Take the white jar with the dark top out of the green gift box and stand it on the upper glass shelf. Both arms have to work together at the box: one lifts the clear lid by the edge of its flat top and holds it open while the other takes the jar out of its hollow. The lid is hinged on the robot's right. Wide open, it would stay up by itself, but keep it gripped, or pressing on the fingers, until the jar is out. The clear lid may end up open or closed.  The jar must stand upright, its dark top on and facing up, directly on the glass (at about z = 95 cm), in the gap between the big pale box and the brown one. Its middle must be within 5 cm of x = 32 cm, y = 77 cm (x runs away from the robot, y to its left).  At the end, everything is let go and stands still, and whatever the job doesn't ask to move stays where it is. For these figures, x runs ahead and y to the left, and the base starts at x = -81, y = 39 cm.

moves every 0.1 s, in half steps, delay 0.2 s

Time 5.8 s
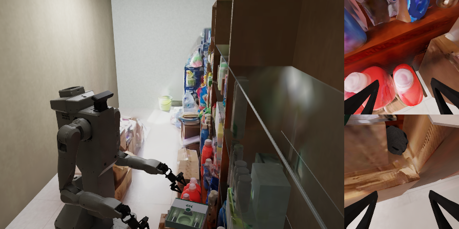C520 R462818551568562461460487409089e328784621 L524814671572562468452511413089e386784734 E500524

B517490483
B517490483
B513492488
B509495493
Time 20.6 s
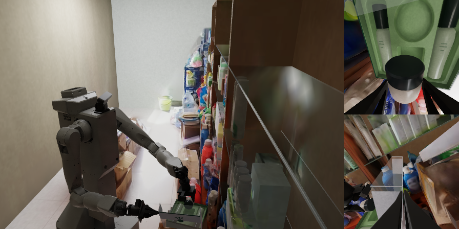C520 R482751535598496481485544411003e348783613 L529773594527596494408527530057e468742693 E523528

L525400614467486467500
L521404616467486467500e459558611
R500498498500500500514 L520412619467486469500e438568588
R500498500498500500512e493500491 L515416615465486467500e425574574
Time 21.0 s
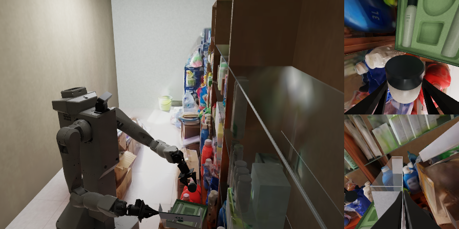C520 R482751535598496481485544411003e348783613 L536754614549585479415552512057e466750714 E523528

R502496502498500500528e493500489 L508408622461484468500e412576569
R502490500500498498521 L513400635458482464500e403578557
R502486500500498496532 L522390651454478462500e394578542
R502484500500500496522 L523384655452478462500e387578521
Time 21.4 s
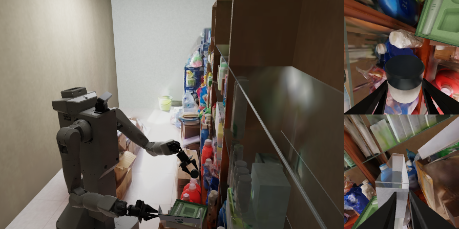C520 R482753535598498480483543411037e347783612 L541741634566568469427568491057e453761726 E523528

R504486500500500496532 L517386655450478463500e385576495
R504486502500498496522 L515388657450478465500e389568474
R504484502500498496526 L512398652451478469500e406554459
R504486500500498496516 L511410636455482474500e429538451
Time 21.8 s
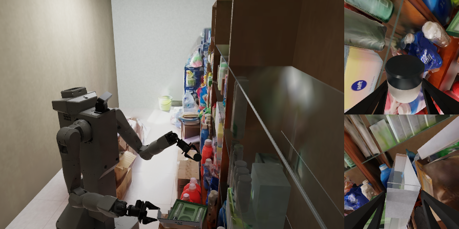C520 R482754535598498480483543411072e347783612 L546723655581545463443575467057e441770726 E523528

R500486502500500496511 L508420608462486480500
R494486503 L511416597464488481500
R484484505 L514410601466488481500
R474486506 L517406613466484481500
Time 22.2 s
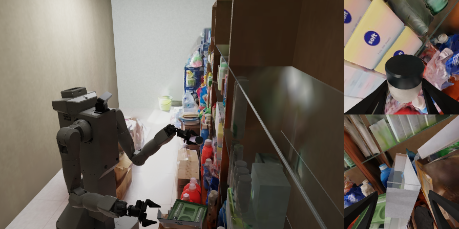C520 R482754535598498480483543411088e346784612 L550708681591522465460569440057e430776719 E523528

R459488510 L517404611466484481500
R445490511 L516402607466488483500
R437492516 L516402605468490485500
R437494516 L518402609469488487500
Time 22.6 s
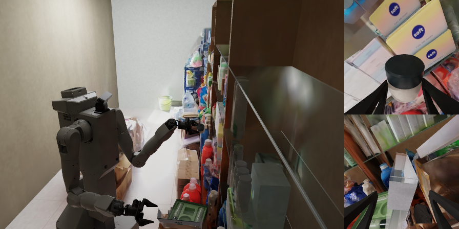C520 R474754537598498480483543412088e341784615 L554693704596505473475556421057e434774712 E523528

R447492513 L519402613471488489500
R459488512 L519402611471490491500
R479486508 L519400611473492492500
R494484505 L519398615473492492500
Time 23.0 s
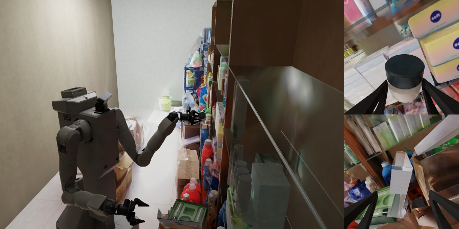C520 R463755539598499480482544412088e332785619 L560679725598496481484539409057e446766709 E523528

R502484502 L519396615475492494500e595420511
R504482502 L519398615476492498500e594412517
R502482502 L519396615478494500500
R502482500 L517392619478496500500
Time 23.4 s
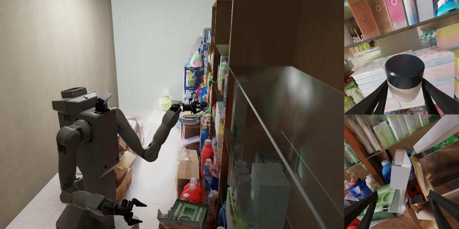C520 R462756539598499480482544412088e330785620 L565664747599494489490522403057e462754712 E523528

R502486500 L516392623480496502500
R502488500 L518394623480496504500e580382557
R502486500 L516402605484500506500e569384548
R502488500 L515408593484500506500e559386545
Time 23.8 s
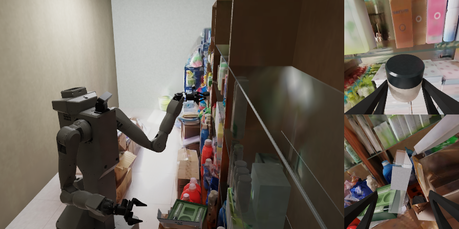C520 R462755539598499480483544412088e330785620 L571648769600497493493508401057e476736720 E523528

R502490500 L513426569488502503500
R502492500 L503438552494500501500
R502492500 L494462523e516458502
R500492500 L493480507e511476489
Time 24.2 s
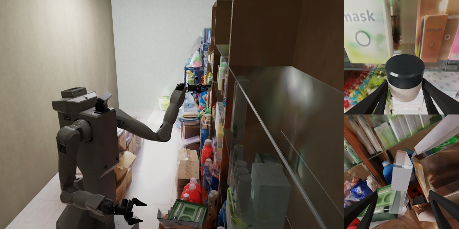C520 R462755539598499480483544412088e330785619 L575636783600501494494500400057e485721727 E523528

R500494500 L493486495
R500496500 L493488493500504496500
L492488499
L492488499
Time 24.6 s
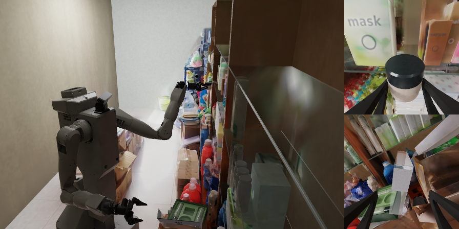C520 R462754539598498481483544412088e330785619 L576636784600503494494500400057e486718727 E523528

L492488499
L492488499
L492488499
L492488499
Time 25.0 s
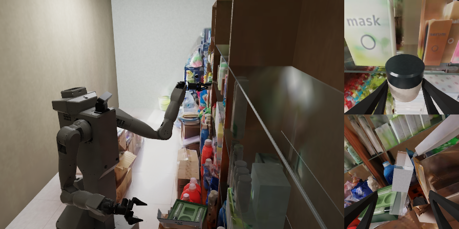C520 R462754540598498481483544412088e331785619 L576636784600503494494500400057e486718727 E523528

L492488501
L492490501
L496494502
L496498502
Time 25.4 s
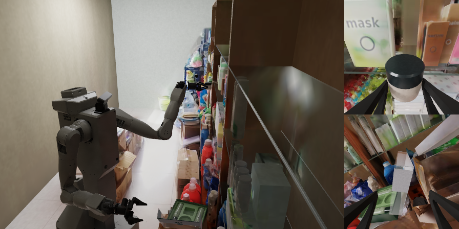C520 R462754540598498481483544412088e331785619 L575635784600502493493500400057e486717727 E523528

L496498502
L498496500
hold
L496498502
L498498502
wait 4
L520498496
L541498490500502502500
L571500481499504506500
L586502476501504506500e524434456
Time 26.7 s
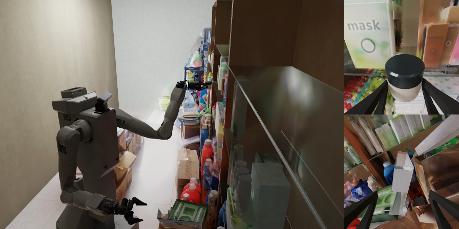C520 R462754539598498481483544412088e331785619 L578634784600501493493500400057e487714726 E523528

L592502479501504506500e524424452
L596500477498504504500e520424460
L582504478496504504500
L561508484
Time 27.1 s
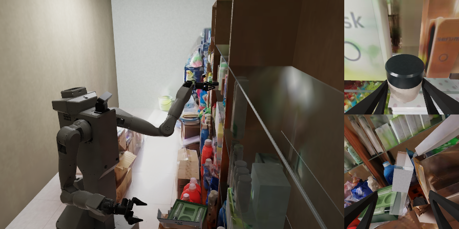C520 R462754539598498480483544412088e331785619 L598636779599506490490500400057e491704720 E523528

L535510493500502504500
L524512494
L510516499e502488482
L504520504e502492476
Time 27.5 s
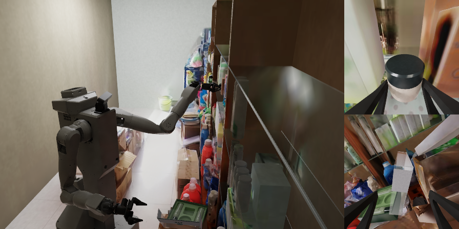C520 R462754539598498480483544412088e330785619 L605638777599508489489500401057e492698718 E523528

L502512498
L501504490
L501504492
L501504494
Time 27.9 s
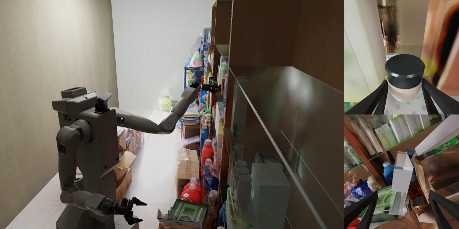C520 R462754539598498480483544412088e330785619 L605640779599507489489500401057e492697717 E523528

L502504496
L502504496
L502504496
L502504496
L502504498
hold
L500502500500500500514
L500500500500500500510
L500498500500500500506
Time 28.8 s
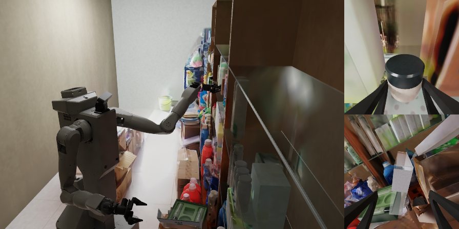C520 R462754539598498480483544412088e330785619 L605640778599508489489500401059e492697716 E523528

L498498500e503484486
L484496504500500500506e500488482
L472488501498500498506
L442486508498498498512
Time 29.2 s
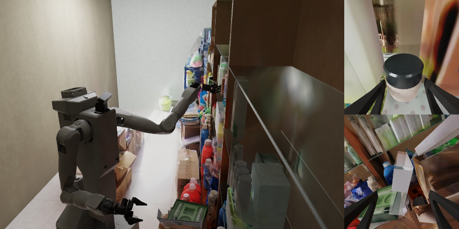C520 R462754539598498480483544412088e330785619 L604640777599508489489501401067e492697715 E523528

L421492514500498500510
L415500516502498502506
L423504516e495520486
L445502515e498498476
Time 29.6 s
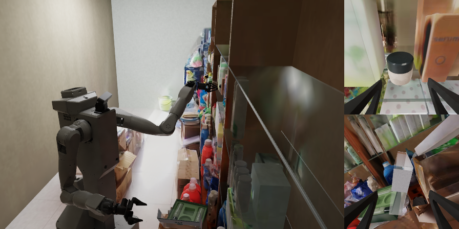C520 R462754539598498480483544412088e330785619 L591637778599507488488499401079e492699712 E523528

L465494507
L486496499
L496500500e501496490
Le501496492
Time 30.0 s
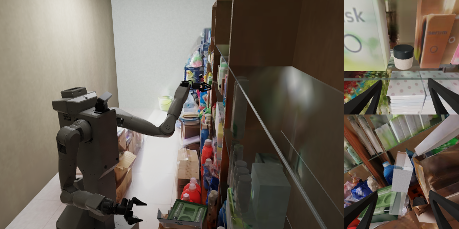C520 R462754539598498480483544412088e330785619 L583637780599507489489500401079e491701711 E523528

hold
hold
hold
L498500504
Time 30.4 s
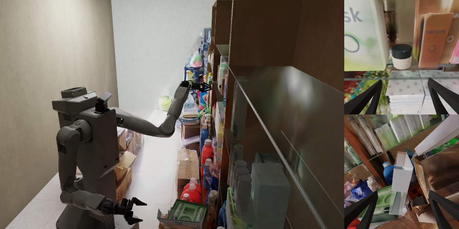C520 R462754539598498480483544412088e330785619 L583637779599509489489501401079e491701710 E523528

hold
hold
hold
hold
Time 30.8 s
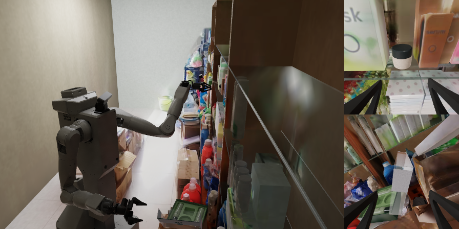C520 R462754539598498480483544412088e330785619 L583637779599508489489501401079e491701710 E523528

hold
hold
hold
hold
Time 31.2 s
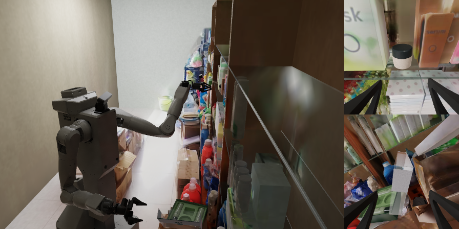C520 R462754539598498480483544412088e330785619 L583637779599508489489501401079e491701710 E523528

hold
hold
hold
hold
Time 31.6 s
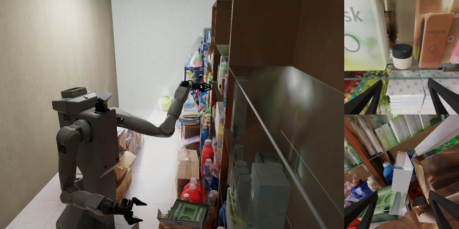C520 R462754539598498480483544412088e330785619 L583637779599508489489501401079e491701710 E523528

done
